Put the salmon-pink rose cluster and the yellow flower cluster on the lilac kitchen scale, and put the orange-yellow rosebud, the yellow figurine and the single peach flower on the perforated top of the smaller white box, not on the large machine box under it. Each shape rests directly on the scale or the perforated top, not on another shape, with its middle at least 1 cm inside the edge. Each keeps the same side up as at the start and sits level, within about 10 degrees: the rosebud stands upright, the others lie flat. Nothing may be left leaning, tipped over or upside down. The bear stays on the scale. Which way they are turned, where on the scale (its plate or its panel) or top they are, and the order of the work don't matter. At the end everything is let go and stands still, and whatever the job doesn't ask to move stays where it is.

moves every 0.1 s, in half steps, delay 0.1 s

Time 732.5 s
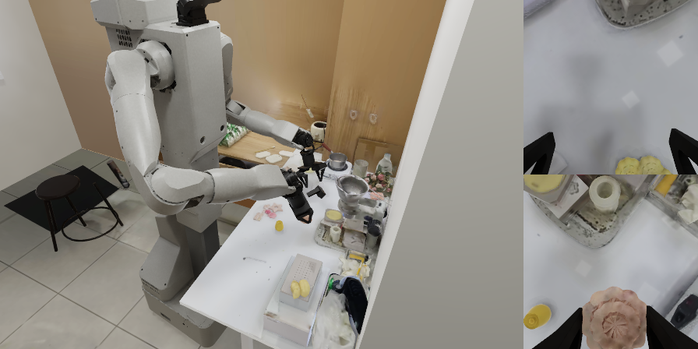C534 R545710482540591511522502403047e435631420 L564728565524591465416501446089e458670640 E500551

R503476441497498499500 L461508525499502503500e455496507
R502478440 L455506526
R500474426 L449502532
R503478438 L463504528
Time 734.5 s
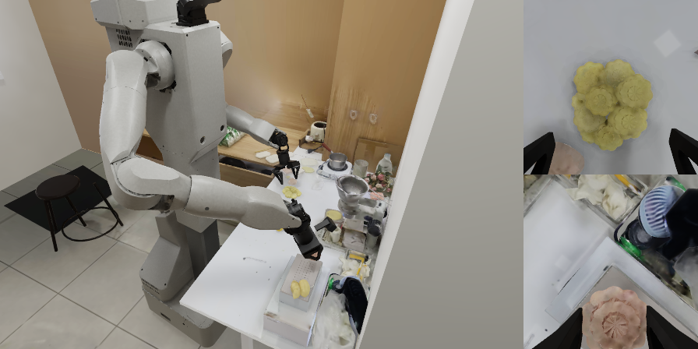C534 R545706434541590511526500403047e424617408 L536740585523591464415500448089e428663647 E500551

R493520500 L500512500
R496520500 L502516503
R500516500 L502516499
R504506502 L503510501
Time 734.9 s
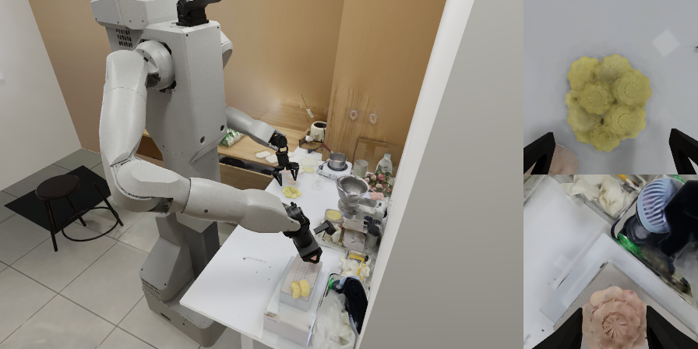C534 R544709433540591511525500403047e423619408 L536743586522591464415500447089e427663646 E500551

R504500507 L503504501
R504498507
R504498502
R502498503
R503498505
R504498502
hold
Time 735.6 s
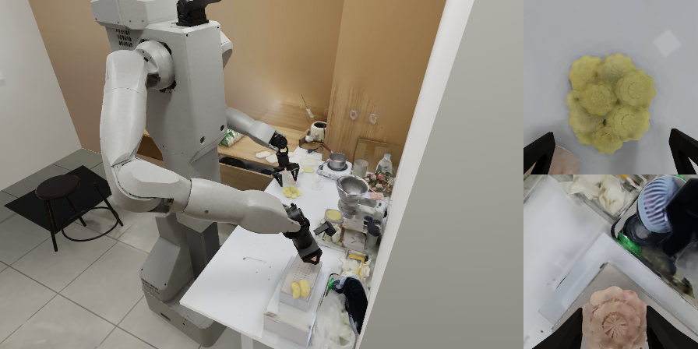C534 R544709433540591511526500403047e423619408 L536743586522591464415500447089e427664645 E500551

hold
hold
hold
R500518500 L504512500500502500500
R500538500 L510526501500504500500
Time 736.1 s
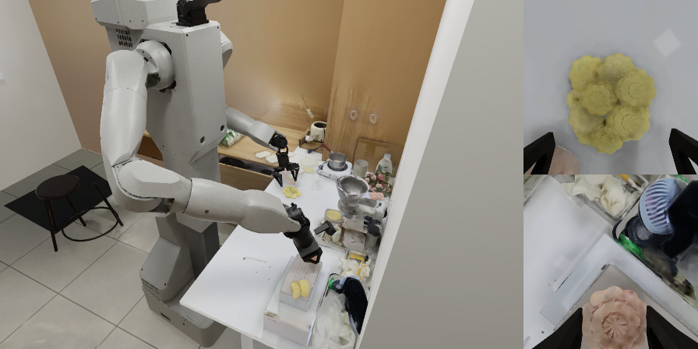C534 R545710433541591511526500403047e424620409 L536744586523591464415500447089e428664645 E500551

R497544502 L510532501
R493538507 L504530500
R496520505500498500514e496520509 L504516502
R500504500500500500514e494514506 L501506502
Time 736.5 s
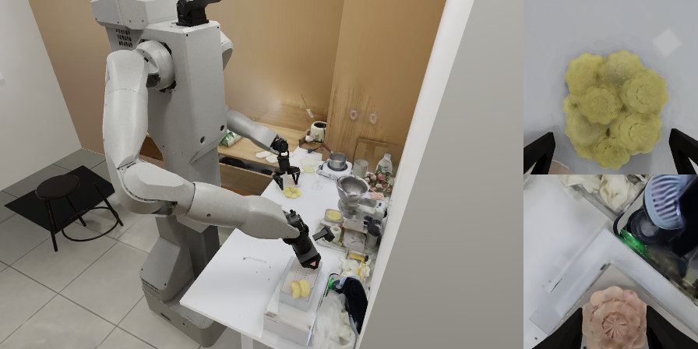C534 R544716434541591511526500404050e425622410 L537749586522591464414500448089e429665643 E500551

R499502498501502502509
R493508500
R497502499
R496502500
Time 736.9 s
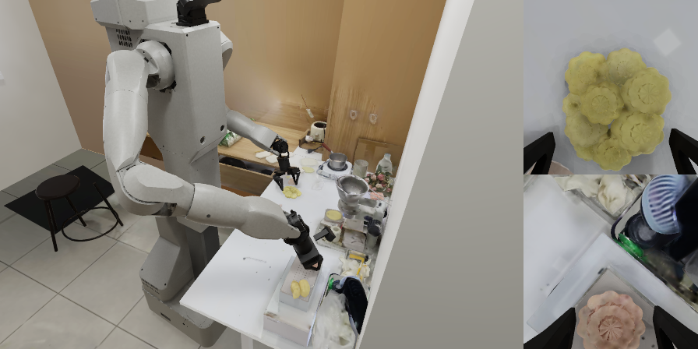C534 R545716433542590511526500404060e424624411 L538750586522591464414500448089e430665643 E500551

R497486499
R499470498
R500452500
R502444492
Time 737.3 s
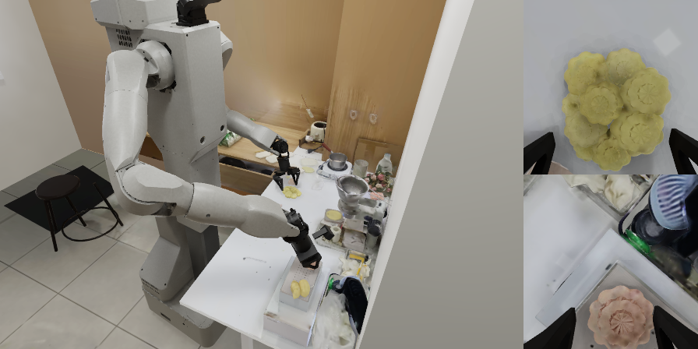C534 R544715435539591512527501404060e424623410 L538750586522591464414500448089e430665643 E500551

R504450488
R499462487
R493470493
R490474492
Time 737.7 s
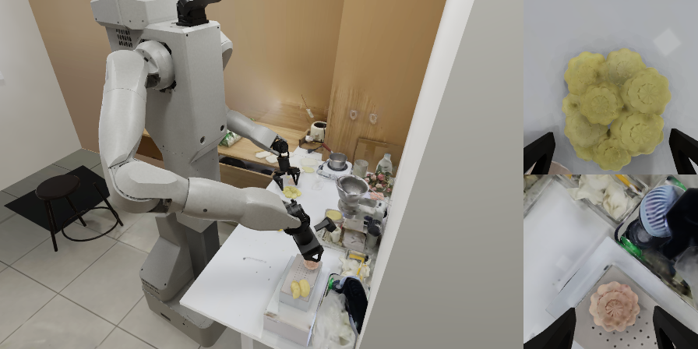C534 R544706434541591512527501404060e422620408 L538750586522591464414500448089e430665643 E500551

R492480491
R495480492
R497478492
R497480495
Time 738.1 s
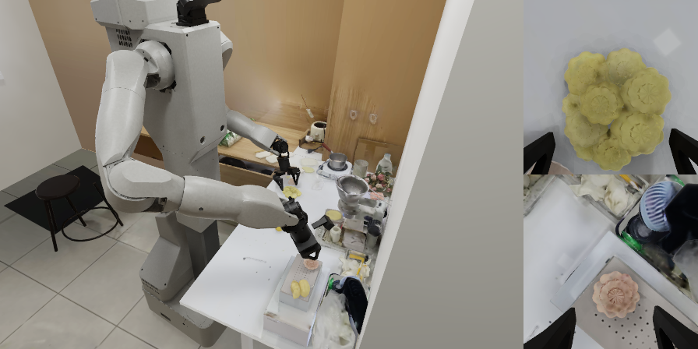C534 R542703434540591512527501404060e420618407 L538750586522591464414500448089e430665643 E500551

R497480492
R497484492e497480492 Le495504489
R500490493e500482493 Le495504489
R505488492
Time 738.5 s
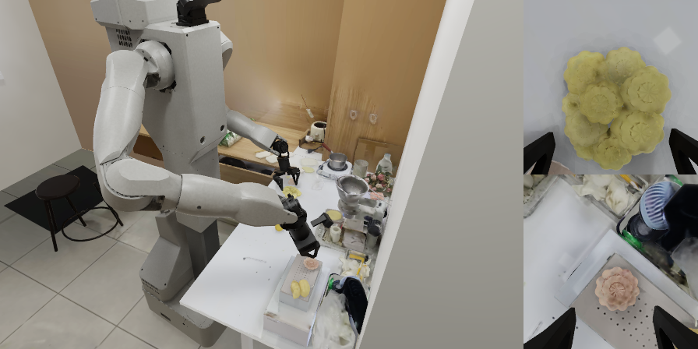C534 R541701434539591512526501404060e419616406 L537750586522591464414500449089e430665643 E500551

R507490496
R502494496
R502494496
R502496496
R502496496
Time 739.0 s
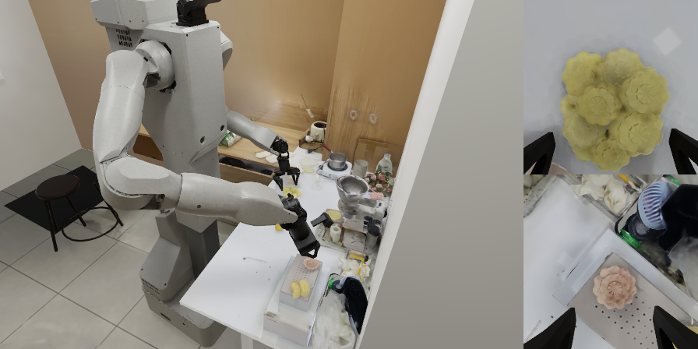C534 R541700433539591512526501404060e419615406 L537750586522591464414500449089e429666642 E500551

hold
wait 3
L501502502
L501504502
L501510502
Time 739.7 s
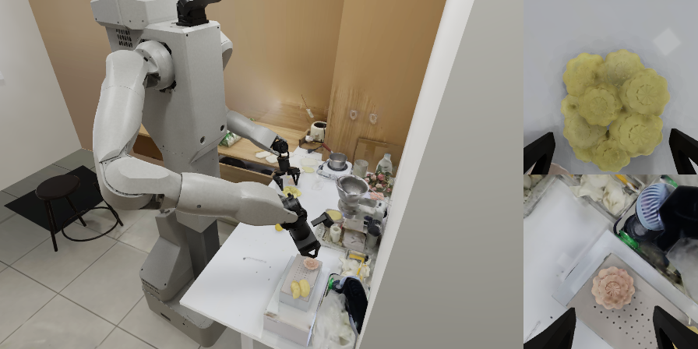C534 R541700433540591511526501403060e419615405 L538750586522591464414500449089e429666642 E500551

L499516503
L498518501
L500518500
L500510500
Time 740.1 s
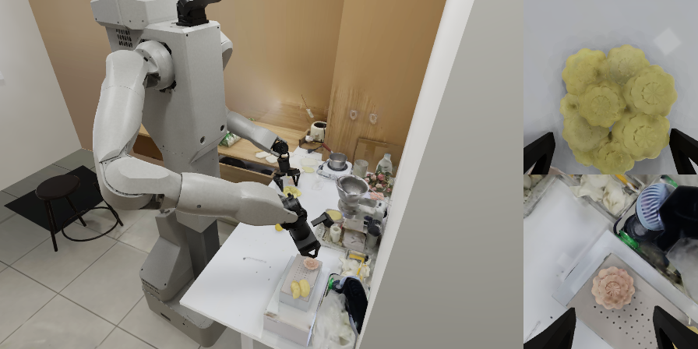C534 R541700433540591511526501403060e419615405 L538752586522591464414500449089e430666642 E500551

hold
hold
hold
L500502500500500500460
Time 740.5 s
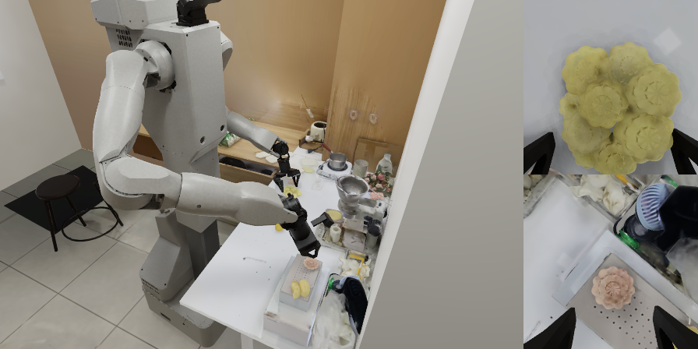C534 R541700433540591511526501403060e419615405 L538753586522591464414500449089e430666641 E500551

L500502500500500500460
L500500500501500502460
L500500500501500502460
L500500500500500500460
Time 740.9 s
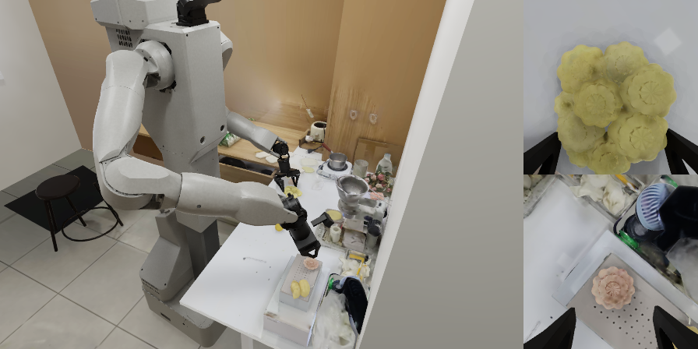C534 R541700433540591511526501403060e419615405 L538753586522591464414500449079e430667641 E500551

L498492501
L498484501
L500486500
L501490497
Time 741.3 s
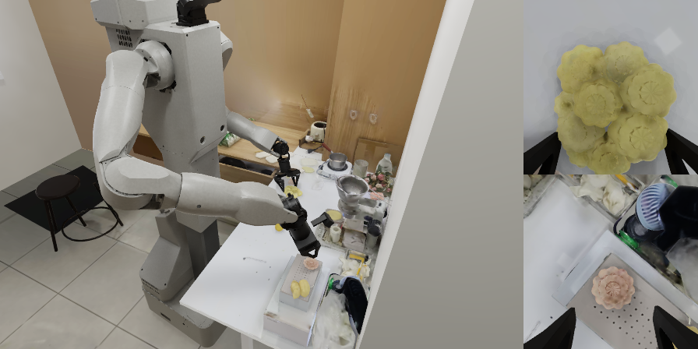C534 R541700433540591511526501403060e419615405 L538752586522591464414500448079e430667641 E500551

L500496500
hold
hold
hold
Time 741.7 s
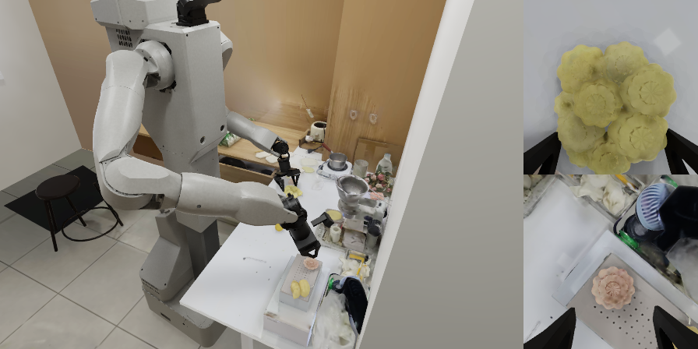C534 R541700433540591511526501403060e419615405 L538752585522591464414500449079e430666641 E500551

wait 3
L500482500
L500464500
L502442503
L504430507
L505454504
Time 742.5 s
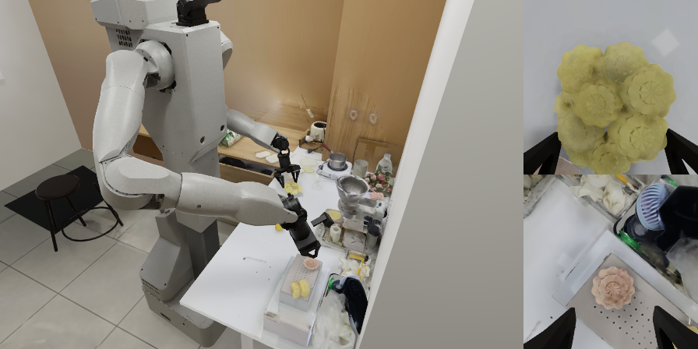C534 R541700433540591511526501403060e419615405 L538743585522591463414500449079e429665643 E500551

L503484501
hold
hold
hold
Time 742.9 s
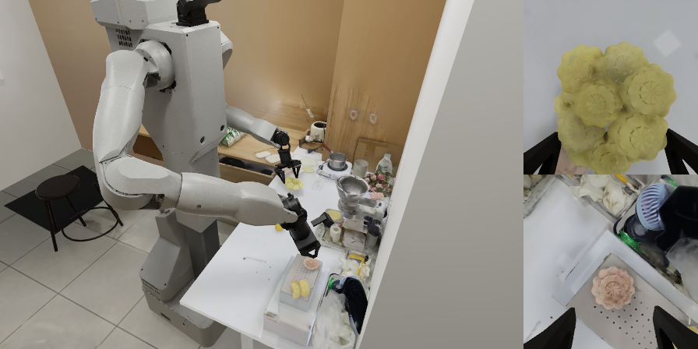C534 R541700433540591511526501403060e419615405 L538739586522591464414500448079e428664645 E500551

hold
hold
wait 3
R493500530 L523496492
R486500559 L549490483
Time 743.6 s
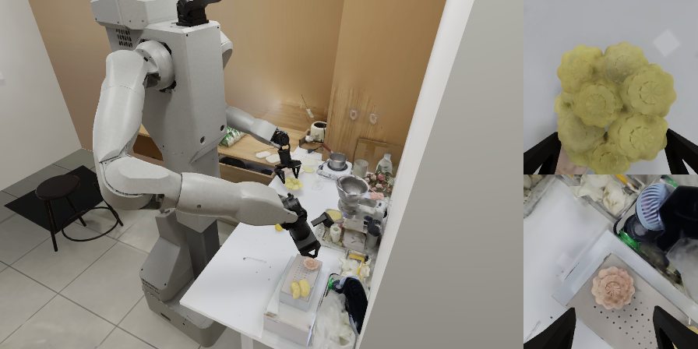C534 R541699433540591511526500403060e419615406 L538740586522591464414500448079e429664645 E500551

R487502554 L544488484
R477516557502500503500 L553482478500498496490
R475516561499504503500 L554486477
R474512581 L563484476
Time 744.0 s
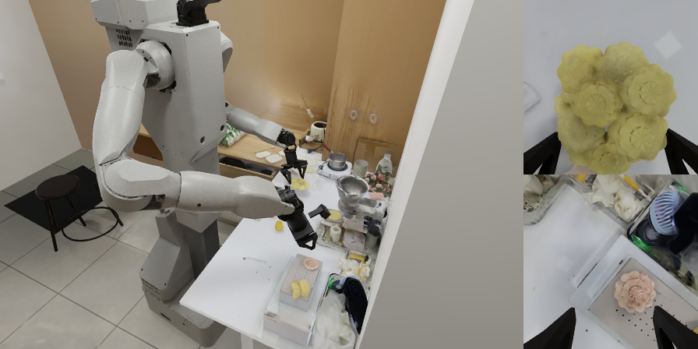C534 R540698442542590509524499403060e418617406 L547738583522591464415500447079e437667643 E500551

R473516588504500502500e507512507 L571480474499498498490
R476518584e513510509 L575476473e558524465
R481514581501500502500 L574480474e556522462
R496500550 L548488481
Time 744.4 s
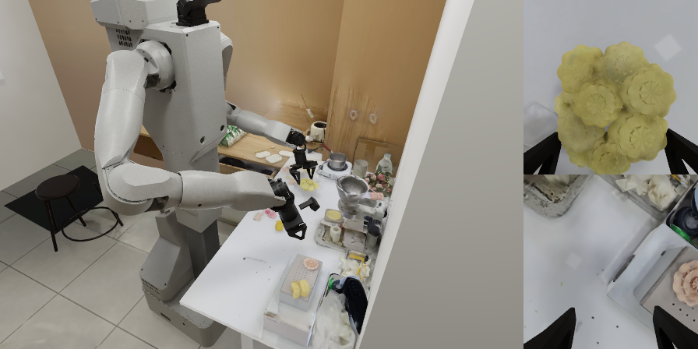C534 R534702457540591509522500403060e418621408 L558735578521591464415499447079e447670639 E500551

R491510556502500499500 L546488483501496497490
R482520564500502500500 L553488478
R474528578501502502500e512524516 L564488478
R480524565e514512510 L551484479
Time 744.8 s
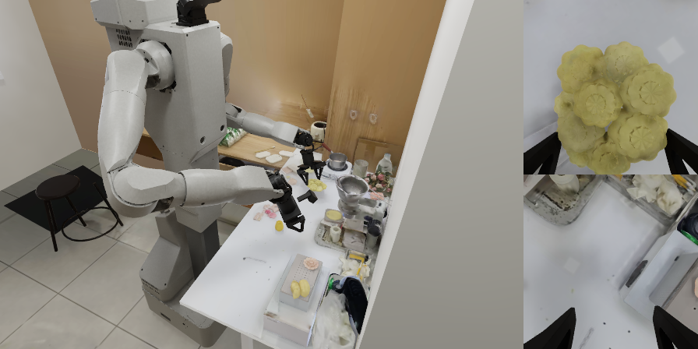C534 R533703466542591507520498402060e420624410 L567735575522591465417499445079e455673635 E500551

R488518560503500501500 L555480482e539510468
R492516558 L559488484500498500490e545512459
R483526570 L568490480
R478526562 L547488477499496498490
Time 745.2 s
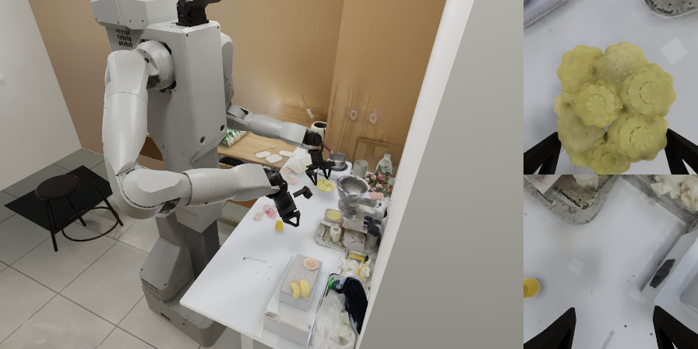C534 R531706476543590506519498402060e422628413 L578733573522591466417499445079e464674630 E500551

R479530563504500502500 L550484478
R484530560 L554492477
R481534571501502502500 L563496476500498500490
R484524557 L550488485e534506460
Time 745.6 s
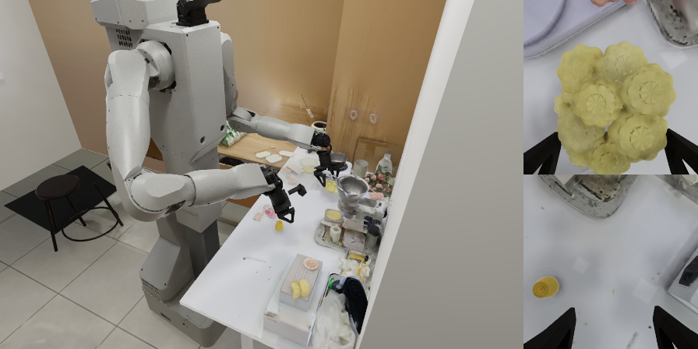C534 R528711487542590506518498402060e423634417 L587732568522591465418499443079e472675624 E500551

R483532558504500502500 L553484483e535504454
R483536556 L560492478501496497490
R482542564500504500500e497554544 L562500467
R482530554e495546537 L544492472
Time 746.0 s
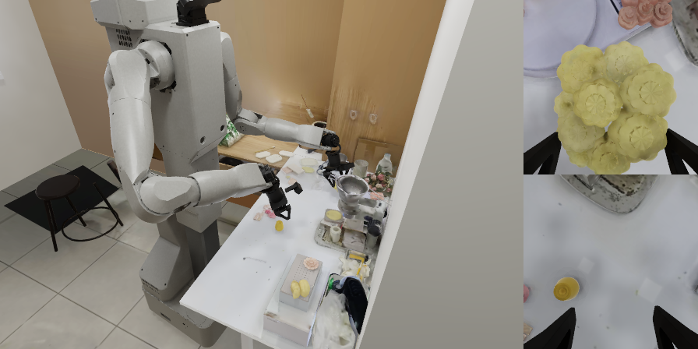C534 R526716497542590506516499401060e425640422 L597731566524591467419500442079e481675617 E500551

R479540556 L550490478
R481548552501502502500 L558496480
R489550550 L564502481500498500490e551492446
R490534544e493540540 L546492480e534496452
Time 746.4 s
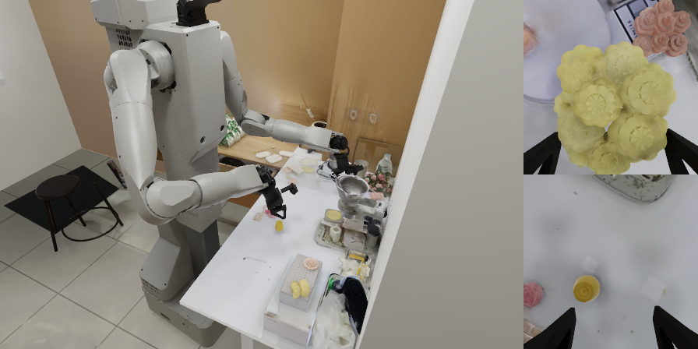C534 R523724506542591506514499401060e425647429 L606732562523591467419499442079e489673611 E500551

R487536535e485538536 L541494479
R489540524 L529510479
R485546517 L525518487
R493532514501502502500 L522512486
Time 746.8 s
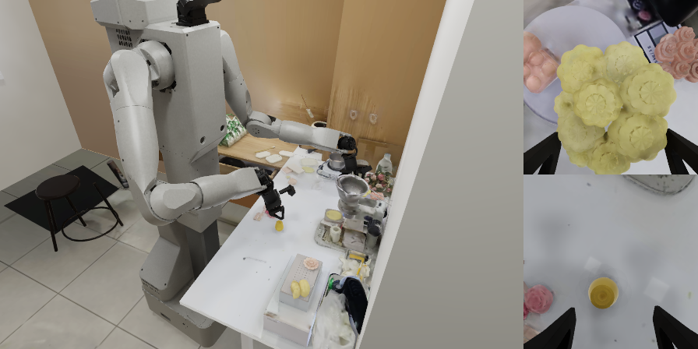C534 R521731511542591506515500401060e424653435 L615731560525591466419500441079e496672604 E500551

R499522517e490524525 L519506485
R498518515e487524525 L519500485e511498469
R489520516 L512498490e505500471
R487522513 L504506488
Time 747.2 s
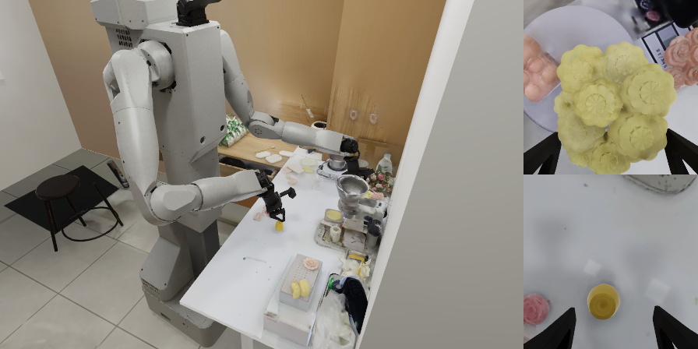C534 R522734512543590505512500401060e422656438 L618734559525591467419501441079e499671601 E500551

R494518506 L499512491
R498516504 L500514496
R499516506 L502514496
R497512507e491514515 L502506496
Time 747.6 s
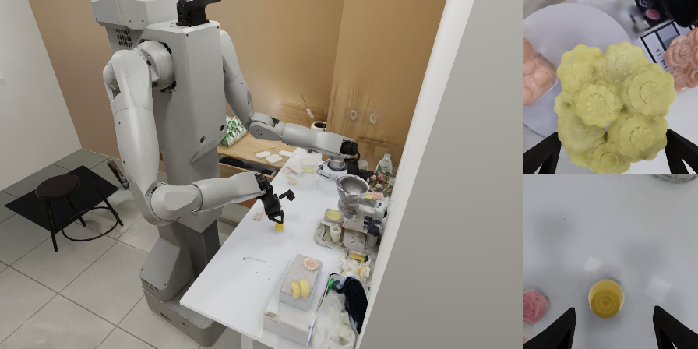C534 R521738512542591505513500401060e422657439 L617737558524591466419500442079e499671599 E500551

R495506508e490512514 L504498495
R490506511 L504496495e499502487
R491506508 L504496495e499502487
R496502505 L503496493
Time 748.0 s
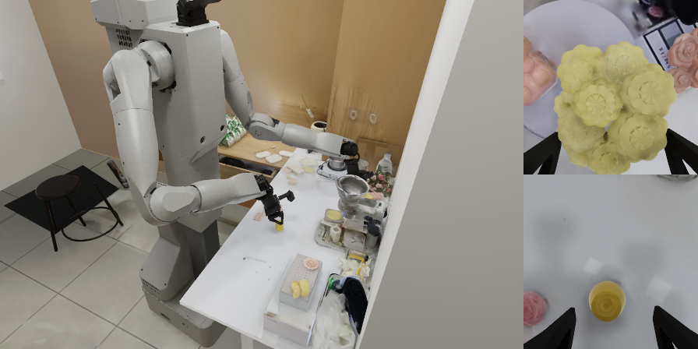C534 R521738513542590506513500401060e421658440 L618737559524591467419500441079e499671598 E500551

R497502507 L500498493
R497502507 L502498496
R498502504 L501498497
hold
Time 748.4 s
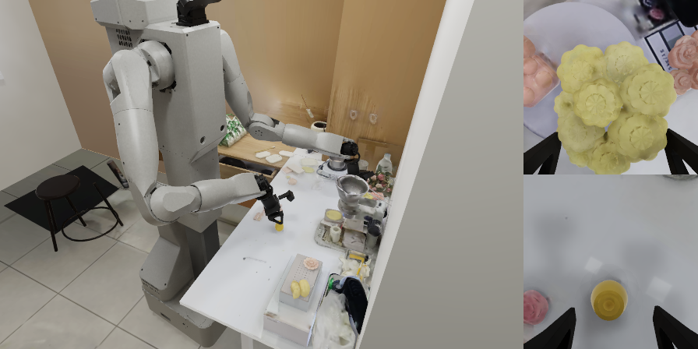C534 R521739513542591506513500401060e421659440 L618737558524591466419500441079e499671597 E500551

hold
hold
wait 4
R505522504 L501512497
R510546508 L500526493
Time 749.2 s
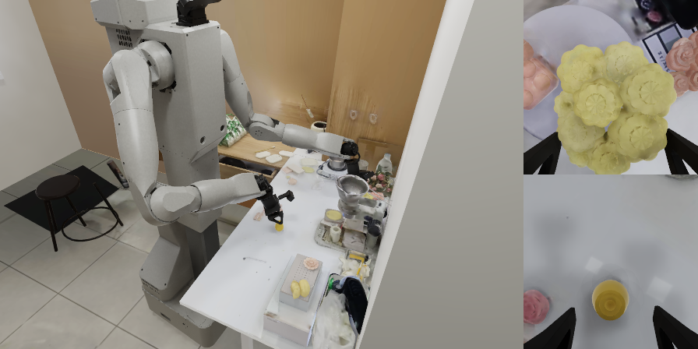C534 R521739513542591506514500401060e421659441 L618737557524591466419500442079e499671596 E500551

R508554509 L500530493
R503550512 L500526496
R502538506e494520528 L500520500
R502528503e490518525 L503512501
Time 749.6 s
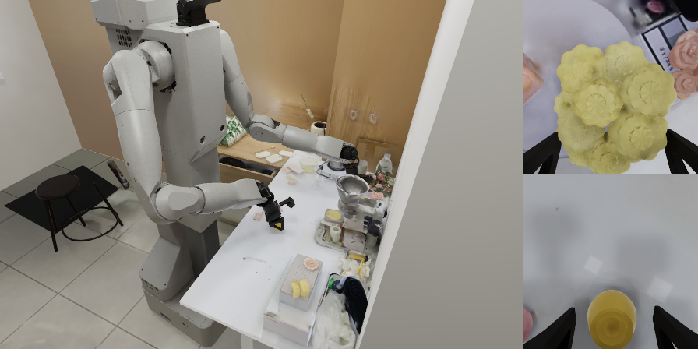C534 R522749514542591506514500401060e423661444 L617742557524591466418500442079e499671595 E500551

R497516507500502500460 L504506500500498500514
R494508509501500502460 L504502500500498500511
R500498504500500500460 L504498500500498500510
R502498503500500500461
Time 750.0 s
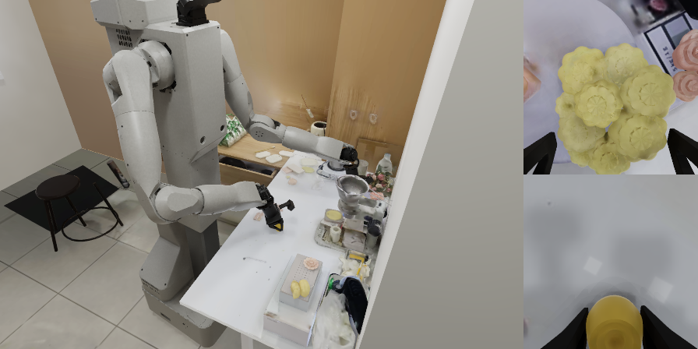C534 R522752514542591506513500401040e421663447 L618743556524591466419500442087e500671594 E500551

R504498502500500500461
R502498503500500500461
hold
R500486500 L498476501
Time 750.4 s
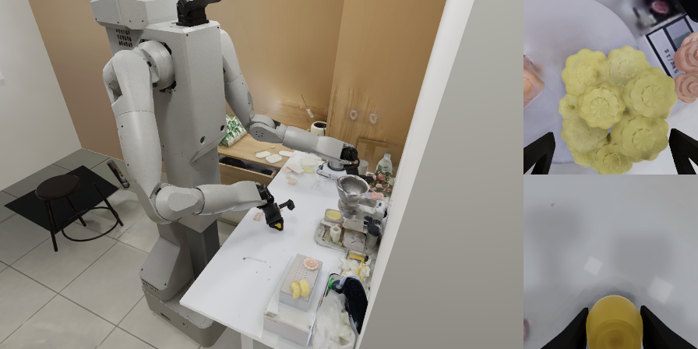C534 R522752515542591506513500401040e421663447 L618743556525591466419500442088e500671594 E500551

R502474499 L498450501
R500468500 L493432507
R501468494 L483432518
R499472491 L482438524e475510523
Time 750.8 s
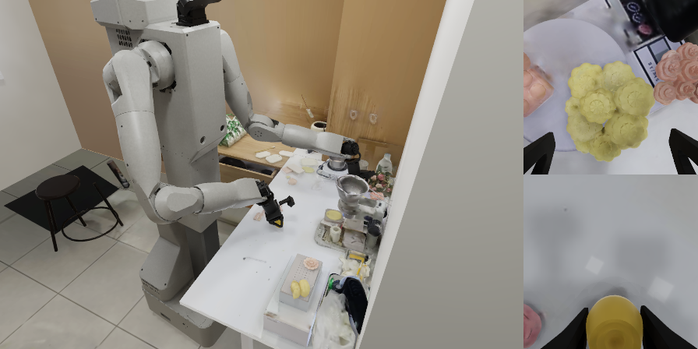C534 R522748516541591506514501401040e421663447 L617732555525590464419499441088e498672596 E500551

R502482492 L485474521e480508506
R503468493 L468460525
R500450496 L445432528
R502460496 L458450524
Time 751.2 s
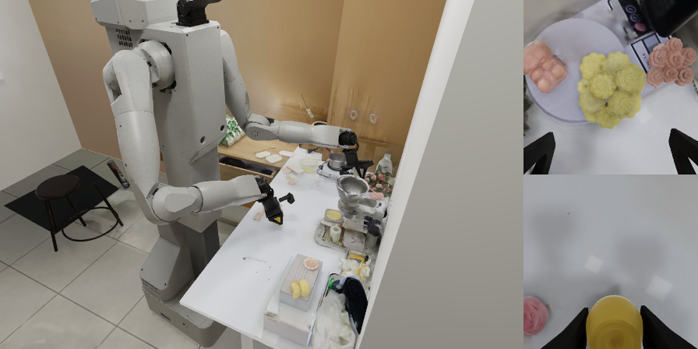C534 R521742516541591506514500401040e420662445 L613721559525590465419499441088e494673600 E500551

R505484492 L488490522e484504512
R500500493 L499508513e495502496
R497502495
R498502494 L498498494
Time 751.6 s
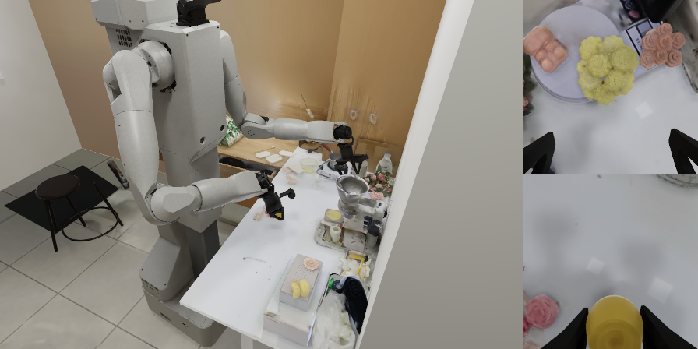C534 R522738516542591506514501401040e420661444 L609718564525591467420501440088e489675605 E500551

L498500497
hold
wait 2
R503482475
R506462446
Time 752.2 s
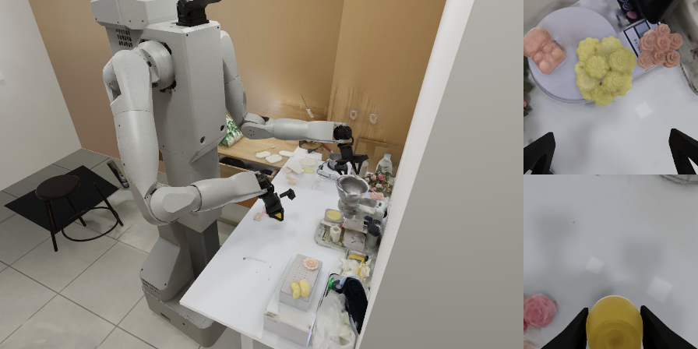C534 R522738515541591506514501401040e420660442 L609718563525591467419500441088e489675605 E500551

R512442411499504498490
R519430393498506497490
R516428395e489436424
R512430400e492430424
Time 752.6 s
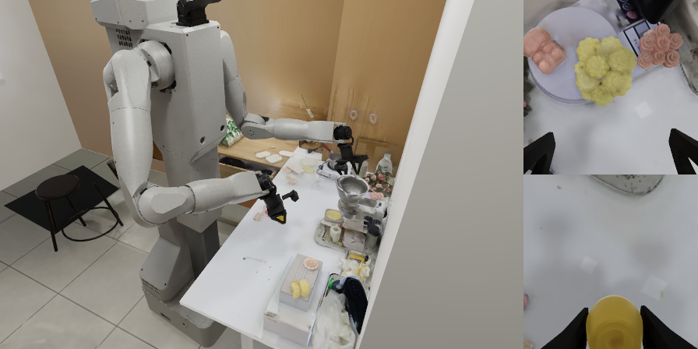C534 R523728499541591505511500401040e417654433 L609718563525591467419500441088e489675605 E500551

R516424395499502498490
R520422390498506497490
R515430393
R510436396e491420437
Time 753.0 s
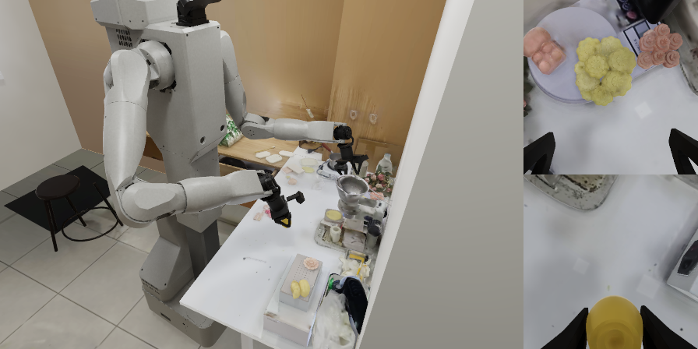C534 R526714479542591504509500400040e414642420 L609718563525591467419500441088e489675605 E500551

R508450409500502500490e497420443
R515452412e498426452
R522450412500504496490
R517466442498504497490
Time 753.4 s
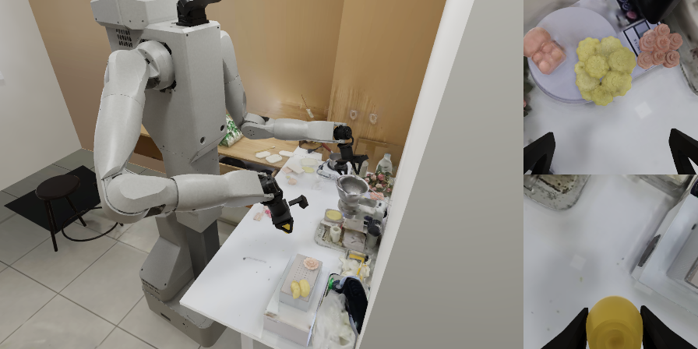C534 R527706464541591505510501400040e412630411 L609718563525591467419500441088e489675605 E500551

R508482445
R502492444500500500490e498456478
R505488430500502500490e498450475
R517476430498504497490
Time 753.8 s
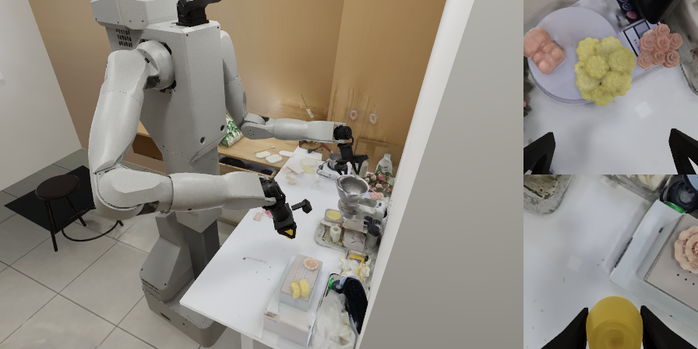C534 R527704454539592505509501400040e411623408 L609718563525591467419500441088e489675605 E500551

R526474426498504494490
R516492435
R508502435500502500490
R504502447
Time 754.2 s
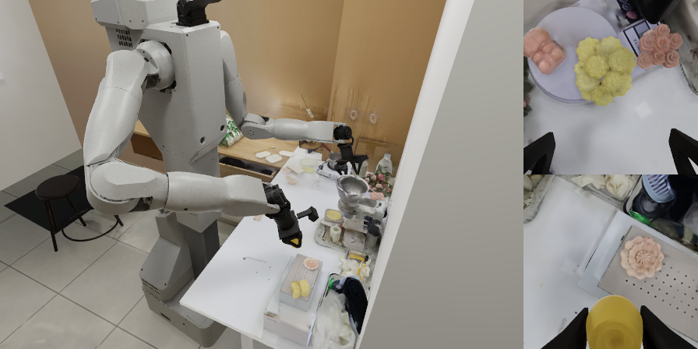C534 R531700440542591504507501400040e410617405 L609718563525591467419500441088e489675605 E500551

R505508452
R509510461
R507512467
R506512472
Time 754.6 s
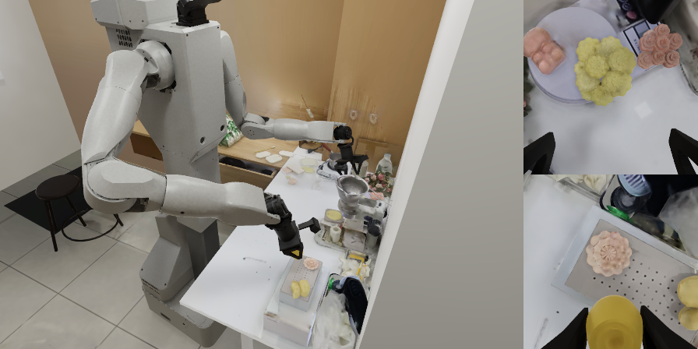C534 R531703430541591503506500400040e410616404 L609718563525591467419500441088e489675605 E500551

R506506480
R508504483
R508500490
R508506497
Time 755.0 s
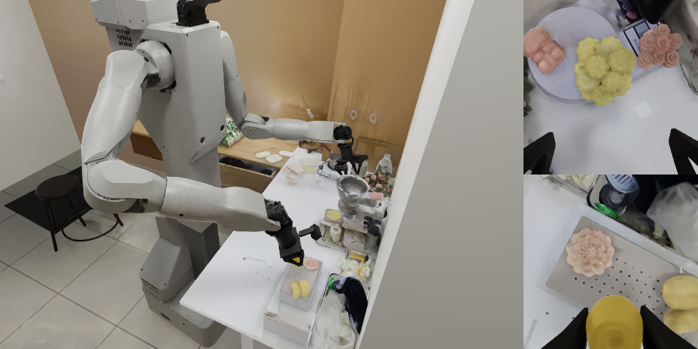C534 R531705426541591502505500400040e410616404 L609718563525591467419500441088e489675605 E500551

R505510504
R504514507
R504516507
R504510507
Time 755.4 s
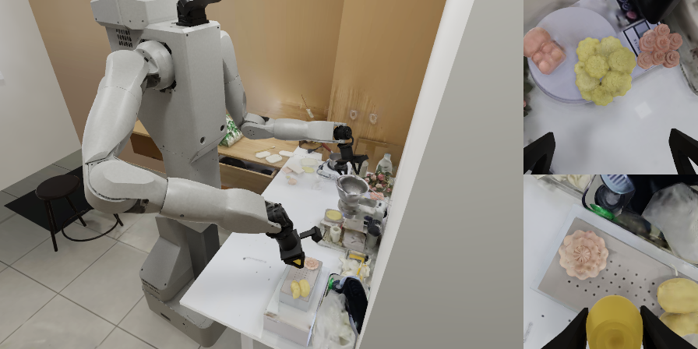C534 R532706425541591502505500400040e410616404 L609718563525591467419500441088e489675605 E500551

R503506508
R503504508
R504502507
R504502507
R503502508
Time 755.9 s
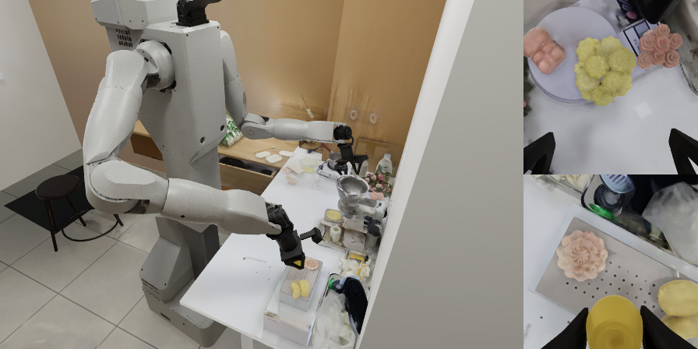C534 R532707425541591502505500400040e411616404 L609718563525591467419500441088e489675605 E500551

R500502504
hold
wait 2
R502518499
R505538497
